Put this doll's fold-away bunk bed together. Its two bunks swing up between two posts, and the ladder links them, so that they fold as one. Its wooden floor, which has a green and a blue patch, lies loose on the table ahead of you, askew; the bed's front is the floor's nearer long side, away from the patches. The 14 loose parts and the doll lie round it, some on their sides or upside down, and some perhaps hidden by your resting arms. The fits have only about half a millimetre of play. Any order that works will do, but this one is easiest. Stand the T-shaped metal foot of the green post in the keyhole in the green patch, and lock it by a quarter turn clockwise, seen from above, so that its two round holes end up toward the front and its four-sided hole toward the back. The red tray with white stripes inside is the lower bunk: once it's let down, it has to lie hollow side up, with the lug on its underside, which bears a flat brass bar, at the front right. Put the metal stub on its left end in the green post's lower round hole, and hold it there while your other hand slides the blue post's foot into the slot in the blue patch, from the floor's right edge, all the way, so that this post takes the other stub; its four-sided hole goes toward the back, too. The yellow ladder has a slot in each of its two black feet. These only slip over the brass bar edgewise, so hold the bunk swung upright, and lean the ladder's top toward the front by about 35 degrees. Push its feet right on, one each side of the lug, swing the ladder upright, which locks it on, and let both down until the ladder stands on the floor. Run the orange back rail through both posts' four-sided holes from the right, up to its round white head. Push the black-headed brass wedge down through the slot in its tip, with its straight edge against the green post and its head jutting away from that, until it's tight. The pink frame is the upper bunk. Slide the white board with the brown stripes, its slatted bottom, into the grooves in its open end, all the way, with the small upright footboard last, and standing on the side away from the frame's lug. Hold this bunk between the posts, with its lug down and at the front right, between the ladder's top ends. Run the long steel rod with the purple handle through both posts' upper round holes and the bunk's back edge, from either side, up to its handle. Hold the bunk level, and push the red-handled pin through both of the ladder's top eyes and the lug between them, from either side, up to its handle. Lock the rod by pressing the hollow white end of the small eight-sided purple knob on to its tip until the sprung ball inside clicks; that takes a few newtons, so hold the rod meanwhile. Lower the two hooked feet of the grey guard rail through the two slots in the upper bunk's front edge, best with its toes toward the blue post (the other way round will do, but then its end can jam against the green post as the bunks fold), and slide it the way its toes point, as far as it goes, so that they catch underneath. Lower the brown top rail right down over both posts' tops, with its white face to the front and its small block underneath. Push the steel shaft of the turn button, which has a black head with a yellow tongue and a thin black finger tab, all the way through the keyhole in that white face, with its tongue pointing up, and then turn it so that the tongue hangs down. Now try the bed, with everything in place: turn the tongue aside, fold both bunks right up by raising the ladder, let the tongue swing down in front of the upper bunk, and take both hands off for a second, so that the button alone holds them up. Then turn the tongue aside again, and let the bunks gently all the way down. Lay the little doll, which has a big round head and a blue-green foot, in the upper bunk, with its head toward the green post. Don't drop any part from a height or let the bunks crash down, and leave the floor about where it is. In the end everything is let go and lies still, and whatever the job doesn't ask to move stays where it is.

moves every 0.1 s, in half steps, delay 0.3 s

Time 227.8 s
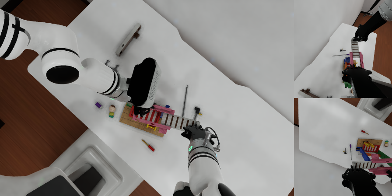C583 R537649248520592534404511525008e528528190 L505650264546588486475498403007e434534280

R479502507
R481500507
R477500508 L504498501
R473500509 L504498501
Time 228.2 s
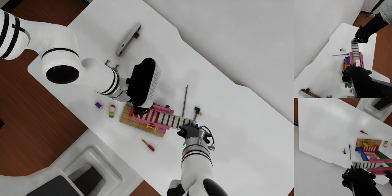C583 R535649249521592534404512526008e526528192 L504651264545588486475497403007e434534280

R472500511 L504498499
R472500513 L506496502
R470500512 L508494500
R472500513503498505494 L510494501
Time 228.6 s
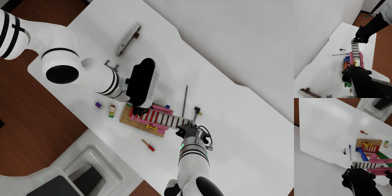C583 R535650248522592533404514526008e525528193 L503651264545588486475497403007e434534280

R474498514503496505494 L510494501
R474498514503496505494 L512494501
R475498514502496507494 L512492501
R475498514502496507494 L512492501
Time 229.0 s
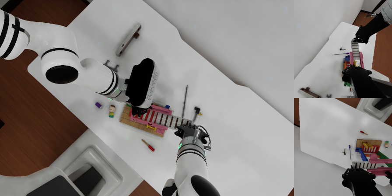C583 R534650248523592532405514527008e524528194 L503652264544589486475497403007e434534280

R475498514505498505494 L514492502
R476498512505498505494 L514492502
R478498511503496505494 L512494501
R478498511503496505494 L510494501
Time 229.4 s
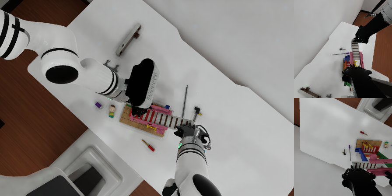C583 R534650248522592532404514526008e524528194 L503652264544589486475497403007e434534280

R480498511 L512494501
R480498511 L512494501
R480498511 L512494501
R480498511 L512494501
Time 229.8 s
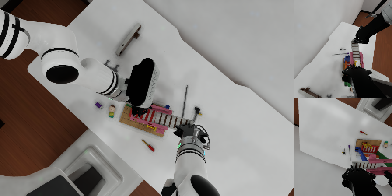C583 R533650249522592533404514526008e524528194 L503652264544589486475497403007e434534280

R480498511 L512494501
R480498511 L512494501
R480498511 L512494501
R480498511 L512494501
R485498508503498505494 L512494501
R490498508502498507494 L512494501
R494498507502498507494 L510494501
R501498502 L510494503
R511500497
R514500495
R511500497 L496502501
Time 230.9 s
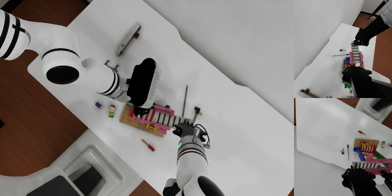C583 R532650250519592534404511524008e525528193 L505651263546588486475497403007e434534280

R509500496 L496502501
R507500498 L496502501
R507502498 L496502501
R505502497 L496502501
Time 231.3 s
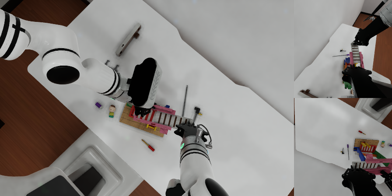C583 R533649250518592535403509524007e526528192 L505650263546588486475498403007e434534280

R505502497 L496502501
R503502497
R503500497
R502500494
R501498496
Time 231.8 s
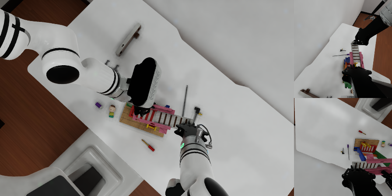C583 R533650250518592535404510525008e526528192 L505650264546588486475498403007e434534280

hold
R502498499
R502498501
R501500502
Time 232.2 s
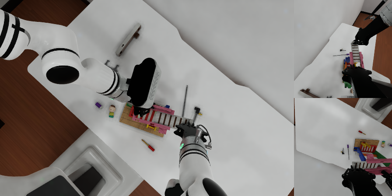C583 R533650249518592534404510525008e526528192 L504650263546588486475497403007e434534280

hold
R499502502
R498502499
hold
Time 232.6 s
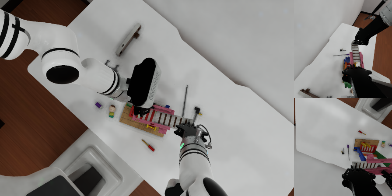C583 R533650249518592534404510525008e526528193 L505651264546588486475497403007e434534280

hold
R497500497
R497498497
R496498499
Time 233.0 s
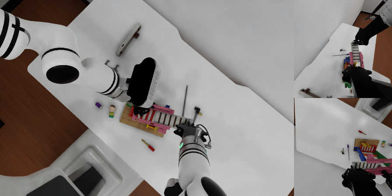C583 R533650250518592534404510525008e526528193 L504651264545588486475498403007e434534280

hold
R498500501
R496502501
R493502502
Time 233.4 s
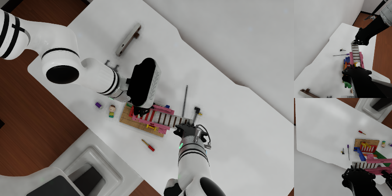C583 R533650249519592534404510525008e525528193 L504651264545588486475497403007e434534280

R491500502
R491500504
R491502502
R491502502
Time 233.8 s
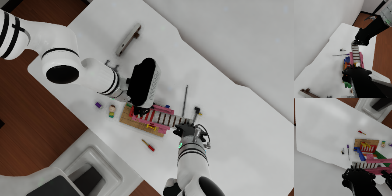C583 R532650249519592534404510525008e525528193 L504651264545588486475497403007e434534280

R493500502
R496500501
hold
hold
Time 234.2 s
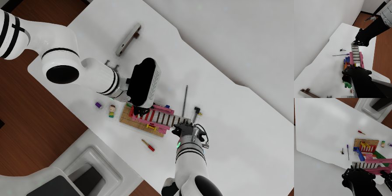C583 R531650250519592534404511525008e525528194 L504651264545588486475497403007e434534280

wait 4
R493500502
R491502504
R484502504
R487502503
R482502504
R478502506
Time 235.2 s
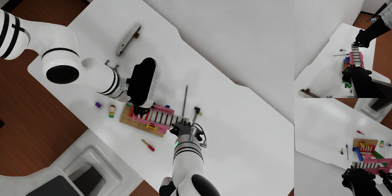C583 R530650250518592534404510525008e524528194 L505651264546588486475498403007e434534280

R476502506
R476504506
R476504506
R478502506
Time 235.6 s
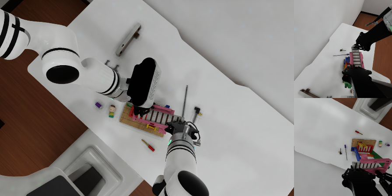C583 R526650251519592534404510525008e522528196 L505651264546588486475497403007e434534280

R487502503
R487502503
R487502503
R489502503
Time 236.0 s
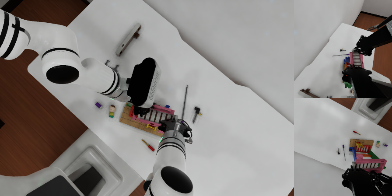C583 R521651252518592534404510525008e520528199 L505651264546588486475497403007e434534280

R489502503
R489502503
R489502503
R491500504501500502494
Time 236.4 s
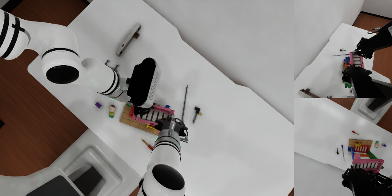C583 R519651253518592534404510525008e518529200 L504651264546588486475497403007e434534280

R493500504
R493500504
R493500504
R493500504
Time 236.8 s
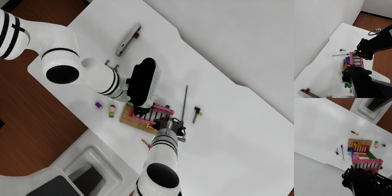C583 R518651253519592534404510525008e518529200 L504651264545588486475497403007e434534280

R493500504
R493500504
R493500502
R495500503
R495500503
R495500503
R495498503
R495498503
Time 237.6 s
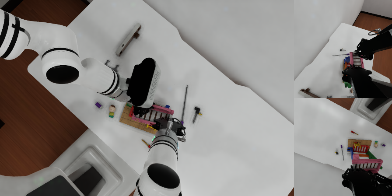C583 R518651253518592534404510525008e518529200 L504651264545588486475497403007e434534280

R495500503
R495500503
R495498503
R495498503
R495500503
R498500501
R500500500500500500494
R500500500500500500514
R500500500500500500507
hold
R505500497
R505500497
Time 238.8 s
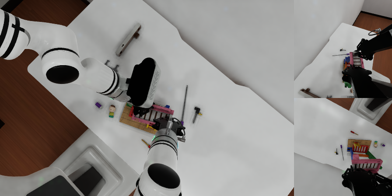C583 R517651253518592535404509525013e518529200 L504651264545588486475498403007e434534280

R505500497
R497478489504498501504 L494502500501502502494
R491454481507496504500 L489504503503504505494
R498452483510510509500 L481506507504506507494
R509460488511528513500 L475508508506508510494
R522478487507534512500 L472510505505508512494
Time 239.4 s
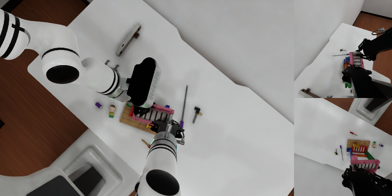C583 R516649251516592536403507524018e519527198 L504650264545588486475498403007e435533280

R523488490505536512500 L474510503504506509494
R523494492503534511500 L474510503504506509494
R523496492503534511500 L472512503502506509494
R525498492503538511500 L482508499500504506494
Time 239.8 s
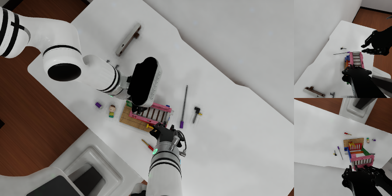C583 R515643248513591539409495542019e523523191 L503651266542590488471500404007e435532279

R525500492503536511500 L484508498
R524502494503536511500 L486506496
R526504497503538511500 L486506496
R524508496503536511500 L486506496
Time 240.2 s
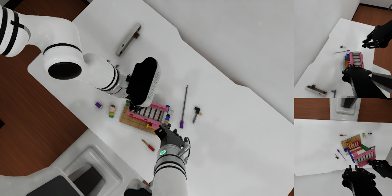C583 R518642246513592537424485563019e525523188 L501651267539591488469501405007e435532279

R524512494503536511500 L486506496
R522514496503536511500 L490506497
R521516498503534511500 L492504498
R520520495503534513500 L494504498
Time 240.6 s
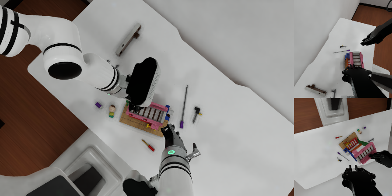C583 R520644245513593536445477580019e528525187 L500652267538592488469501405007e435532279

R520522495505534514500 L496502499
R518524496505532512500
R518522496501528511500
R516518496500520508500e506512502
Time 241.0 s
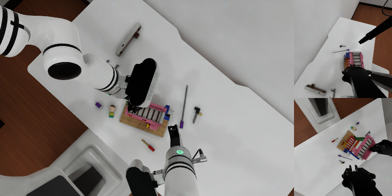C583 R522647244512593535471469591019e531528186 L499652266538592488469500405007e435532279

R515514500503518505500
R515516498501516504500
R514516495501514504500
R515514498501516504500
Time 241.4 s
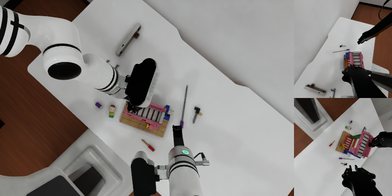C583 R523651244509593535491466593019e533532186 L499652266537592488469500405007e435532279

R513514497499512502500
R513508499500508500500
R511502499
R513500499
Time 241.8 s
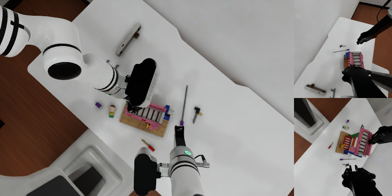C583 R523654244509593535502465594019e535535186 L499652266537592488469500405007e435532279

R513500499
R513500499
R513500499
R510500501
R506500500
R504500499
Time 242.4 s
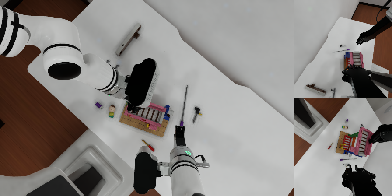C583 R524655244509593535504465593019e535536186 L499652266537592488469500405007e435532279

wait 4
R502514499502514509500
R504530499502528515500
R502538499502532517505
R500538500504532518505
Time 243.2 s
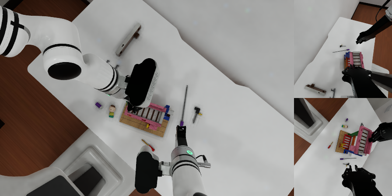C583 R525655244509593535507464593019e536536186 L499652266537592488469500405007e435532279

R500538500502534517500
R501538498500534516500
R502536501500532516500
R504536499500532516500
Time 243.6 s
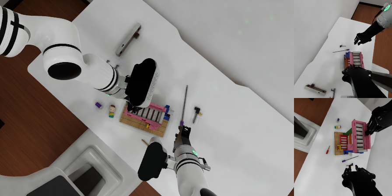C583 R527662244507594535533465588024e539544184 L499652266537592488469500405007e435532279

R504536501500534516500
R502536501500536516500
R502536501498536514500
R504536501498534514500
